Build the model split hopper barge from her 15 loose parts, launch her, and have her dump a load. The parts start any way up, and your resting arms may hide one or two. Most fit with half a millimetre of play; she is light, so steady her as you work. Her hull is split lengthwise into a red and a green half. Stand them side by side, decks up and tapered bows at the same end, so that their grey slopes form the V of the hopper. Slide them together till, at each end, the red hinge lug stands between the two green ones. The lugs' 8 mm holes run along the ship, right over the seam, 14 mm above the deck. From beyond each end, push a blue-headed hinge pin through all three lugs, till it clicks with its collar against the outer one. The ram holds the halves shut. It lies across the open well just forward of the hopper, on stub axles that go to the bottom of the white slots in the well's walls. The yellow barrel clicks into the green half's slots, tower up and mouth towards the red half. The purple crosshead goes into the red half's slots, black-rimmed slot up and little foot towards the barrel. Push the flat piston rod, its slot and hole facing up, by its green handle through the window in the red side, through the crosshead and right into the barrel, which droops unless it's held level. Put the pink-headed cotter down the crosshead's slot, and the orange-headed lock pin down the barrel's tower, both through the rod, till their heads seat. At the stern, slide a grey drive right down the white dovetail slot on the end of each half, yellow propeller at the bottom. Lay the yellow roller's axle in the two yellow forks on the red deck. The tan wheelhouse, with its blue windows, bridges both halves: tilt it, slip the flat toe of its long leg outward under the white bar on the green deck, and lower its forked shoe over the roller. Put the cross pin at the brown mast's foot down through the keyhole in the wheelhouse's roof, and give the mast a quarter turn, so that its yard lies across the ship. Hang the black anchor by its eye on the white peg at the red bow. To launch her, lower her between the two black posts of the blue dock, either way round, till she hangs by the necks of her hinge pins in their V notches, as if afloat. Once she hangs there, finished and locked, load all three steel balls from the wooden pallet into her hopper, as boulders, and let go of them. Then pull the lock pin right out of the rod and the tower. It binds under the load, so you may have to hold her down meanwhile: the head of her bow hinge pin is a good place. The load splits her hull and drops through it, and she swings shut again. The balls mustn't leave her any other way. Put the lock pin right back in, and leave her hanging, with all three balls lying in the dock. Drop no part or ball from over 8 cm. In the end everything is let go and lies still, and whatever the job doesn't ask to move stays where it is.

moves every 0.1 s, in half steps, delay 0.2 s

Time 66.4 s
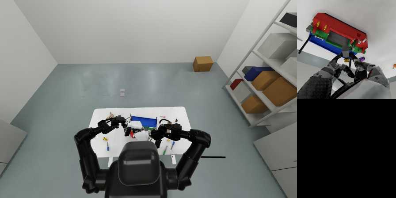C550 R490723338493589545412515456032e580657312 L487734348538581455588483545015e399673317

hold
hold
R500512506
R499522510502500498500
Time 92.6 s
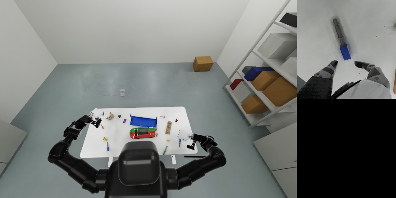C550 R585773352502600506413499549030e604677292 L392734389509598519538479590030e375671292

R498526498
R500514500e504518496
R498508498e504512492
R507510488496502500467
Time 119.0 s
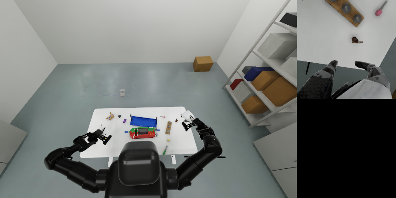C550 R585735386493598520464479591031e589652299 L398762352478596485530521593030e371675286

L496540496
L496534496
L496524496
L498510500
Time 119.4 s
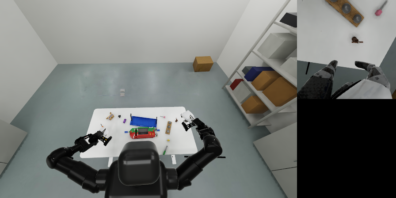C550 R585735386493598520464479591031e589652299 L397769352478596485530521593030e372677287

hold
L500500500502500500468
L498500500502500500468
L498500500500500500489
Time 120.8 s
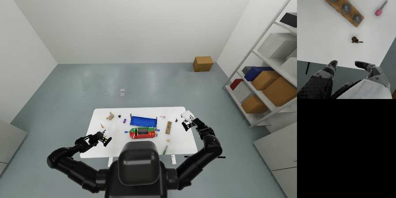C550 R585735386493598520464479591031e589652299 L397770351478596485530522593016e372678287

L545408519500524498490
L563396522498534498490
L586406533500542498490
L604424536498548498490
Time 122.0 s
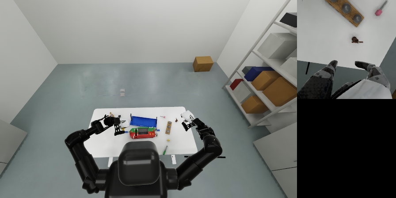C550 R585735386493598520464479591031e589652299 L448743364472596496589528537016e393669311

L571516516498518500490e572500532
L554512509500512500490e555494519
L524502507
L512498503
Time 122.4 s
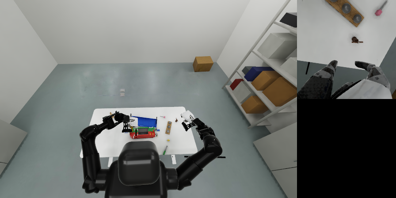C550 R585735386493598520464479591031e589652299 L465746368472596499594528520016e408670320

L504500500
hold
hold
hold
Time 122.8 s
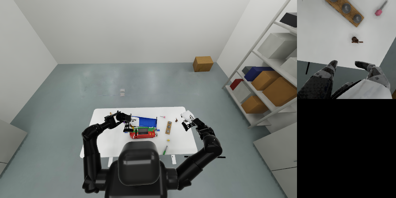C550 R585735386493598520464479591031e589652299 L467746369472596500594528518016e411670321

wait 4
L510502497506504496490
L520506493512508493490
L525522487517514489490
L525538485521516489490
L513542487510510493490e490514499
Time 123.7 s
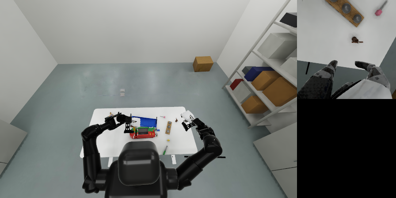C550 R585735386493598520464479591031e589652299 L471746369475597508596523516016e410670321

L503538490
L498520500
L500508498
L498510498
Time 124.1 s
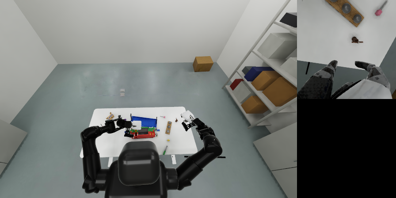C550 R585735386493598520464479591031e589652299 L473753367480597516598518511016e408673320

L498516498
L498522498
L498522498
L498522498
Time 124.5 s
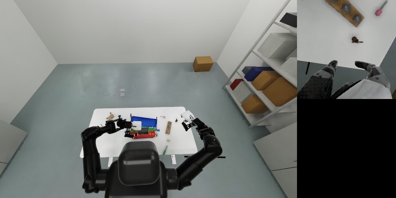C550 R585735386493598520464479591031e589652299 L473754367480597516598518511016e408673321

L500522498
L500522496
L498522498
L498522498
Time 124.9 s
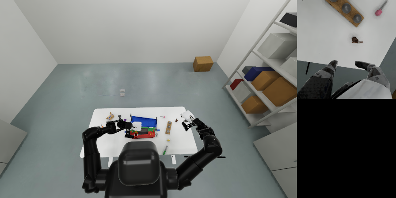C550 R585735386493598520464479591031e589652299 L473758367480597516598518512016e408676321

L498522496
L498516496
L498510496
L498504498
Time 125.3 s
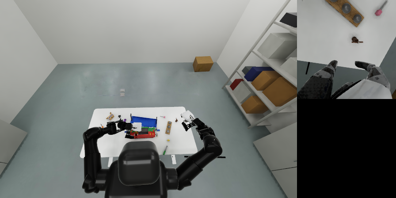C550 R585735386493598520464479591031e589652299 L474761367481597516598518512016e409678322

L498504498
L498504498
hold
hold
hold
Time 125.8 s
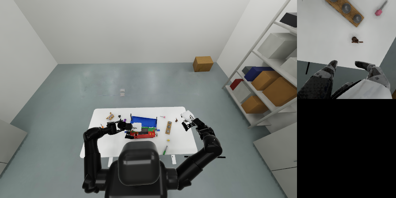C550 R585735386493598520464479591032e589652299 L473762367480597516598518511016e409678322

hold
L500500500500500500524
L500500500500500500524
L500500500500500500516
L500500500500500500505
hold
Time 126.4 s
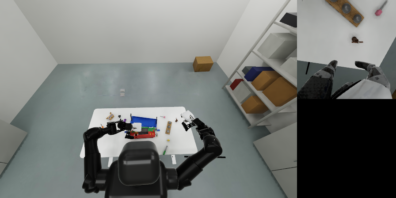C550 R585735386493598520464479591032e589652299 L473762367480597516598518511028e409678322

hold
L502488498
L504478498
L492466508498494492500
L477458521495488484500
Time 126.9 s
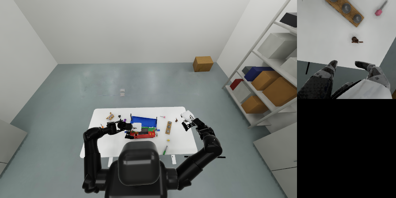C550 R585735386493598520464479591032e589652299 L473762367480597515598518511030e408678321

L456474533490472467500
L445494543485458453500
L437514540483446453506
L444516535485444455506
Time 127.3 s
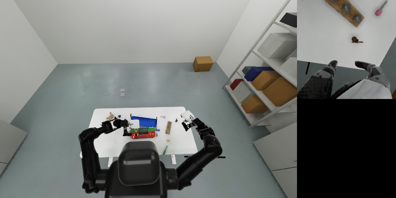C550 R585735386493598520464479591032e589652299 L471755370492599510598505519030e403677319

L452514527485442457505
L452516527484438461500
L459516522486436467500
L461514520486436469500
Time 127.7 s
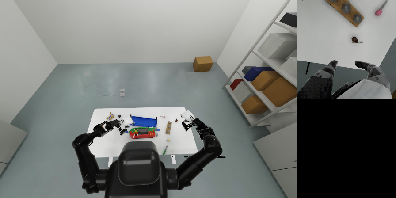C550 R585735386493598520464479591032e589652299 L460757379527596503576477561033e391688312

L465512518486434473500
L465512518485432475500
L471510514487434477500
L471512516485434481500
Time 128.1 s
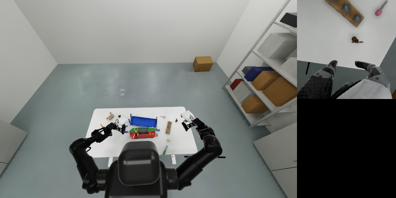C550 R585735386493598520464479591032e589652299 L453759384544589512532472590033e386694307

L475512519485434483500
L479508521485434485500
L481508517485438487500
L485502523489444489500
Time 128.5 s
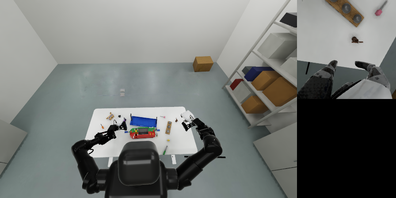C550 R585735386493598520464479591032e589652299 L444762389546585526480481596033e388697308

L471484542492444496500e604394572
L475478549494446498500e603426552
L483490543494454498500
L488504537492460498500
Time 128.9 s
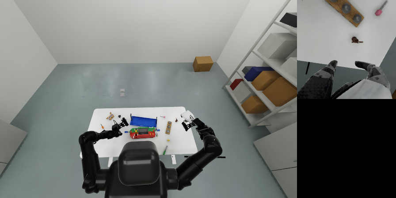C550 R585735386493598520464479591032e589652299 L438766392540585534441496580033e402684319

L493520522494478498500
L507522516
L506518504
L504510498e514498503
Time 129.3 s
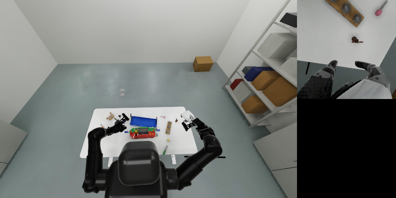C550 R585735386493598520464479591032e589652299 L434768398533586539424500565033e415681324

Le512490503
L504492504
L504492504
L502496502
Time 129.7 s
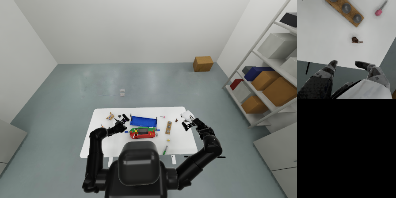C550 R585735386493598520464479591032e589652299 L435770398533586538424500565033e417683324

hold
hold
hold
hold
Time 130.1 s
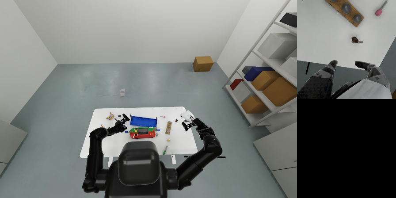C550 R585735386493598520464479591032e589652299 L435770398533586539424500565033e417683324

hold
L502510502
L504520506
L508536506
L510544505500498500500e536530504
L508538500e534522504
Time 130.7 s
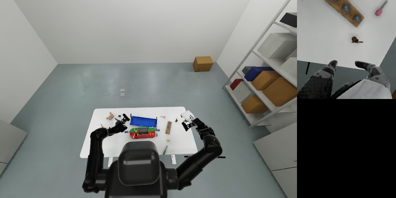C550 R585735386493598520464479591032e589652299 L435771399533586539424499565033e418684324

L508524502
L504512502
L502508498
L502504498500500500465
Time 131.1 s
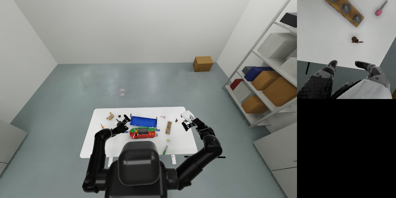C550 R585735386493598520464479591032e589652299 L437777400533586540423499564033e423688325

L500504498500500500465
L500504498498500500485
L500502498498500500485
L500502498500500500485
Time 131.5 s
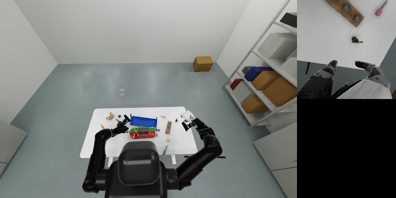C550 R585735386493598520464479591032e589652299 L437777400533586540423499564019e423689325

hold
hold
hold
hold
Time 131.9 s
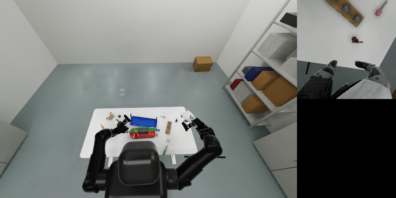C550 R585735386493598520464479591032e589652299 L437777400533586540423499564019e423689325

L500490500
L500478498
L497468486500514500490
L493460478502526500490
L488468467502544500490e449440489
L488478461502560500490e441448482
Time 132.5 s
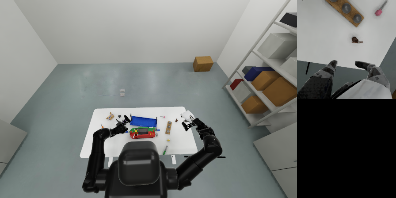C550 R585735386493598520464479591032e589652299 L438775397536586536429500570019e420684324

L484486459500568500490
L484490463500568500490
L482494465502568500490
L486496463502570500490
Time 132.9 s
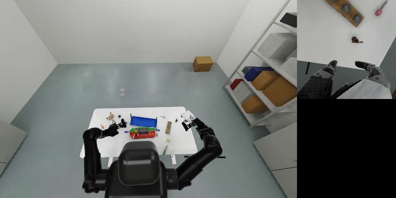C550 R585735386493598520464479591032e589652299 L438772388548586516467500595019e409676321

L482500463502566500490
L484502461500564500490
L484514463500552500490
L486524467502540500490
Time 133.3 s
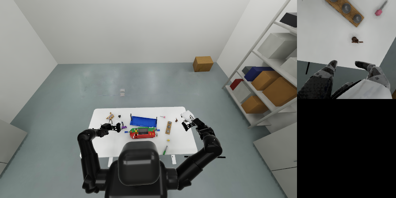C550 R585735386493598520464479591032e589652299 L437772380551586494513499599019e402676319

L491530479500520500490
L498530494e488532495
L502516500e488520493
L496504502
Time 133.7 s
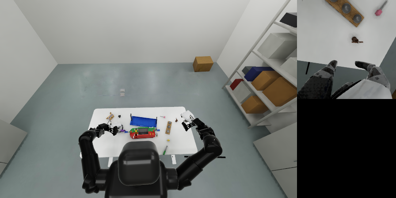C550 R585735386493598520464479591032e589652299 L435776373547586479542500591019e401682318

L494500504
L496500504
L496500504
hold
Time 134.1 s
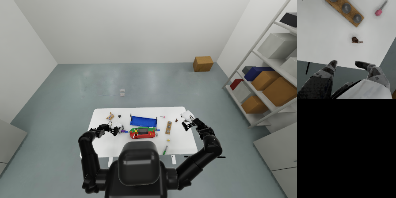C550 R585735386493598520464479591032e589652299 L436778373547586479542500591019e399684318

hold
hold
L498500500500500502524
L498500500500500500524
L500498500500500500516
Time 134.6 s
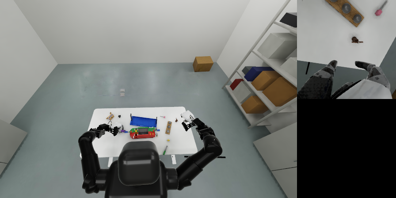C550 R585735386493598520464479591032e589652299 L435778373547586479542499591019e399684318

L502498500500500500505
hold
hold
hold
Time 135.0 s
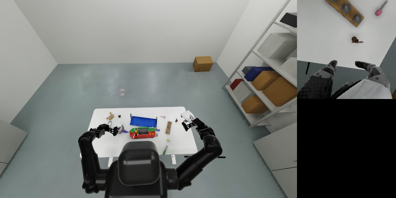C550 R585735386493598520464479591032e589652299 L435778373546586479541500591033e399684318

L500490502
L496482502
L492468506502496502500
L490458505502492506500
L496458506505478518500
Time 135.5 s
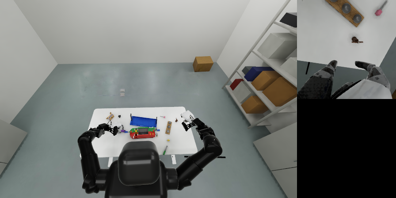C550 R585735386493598520464479591032e589652299 L435776373546586479541500591033e399681317

L502464504508468529500e503424488
L516464499510464531495e518430493
L520466499510460531495
L526480494506468526500
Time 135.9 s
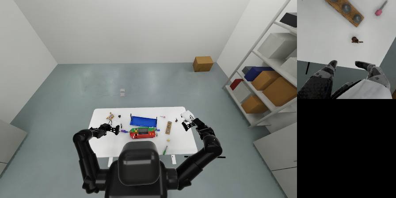C550 R585735386493598520464479591032e589652299 L433771374537592487527503596033e399671316

L531494492505478522500
L522512495503490512500
L516522497
L504518498
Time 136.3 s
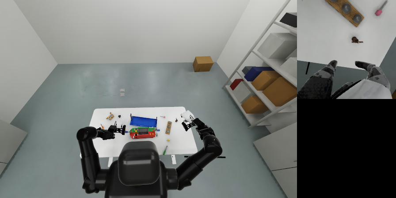C550 R585735386493598520464479591032e589652299 L436767374519598501500499600033e408663318

L500508498
hold
hold
L500512500500508500500
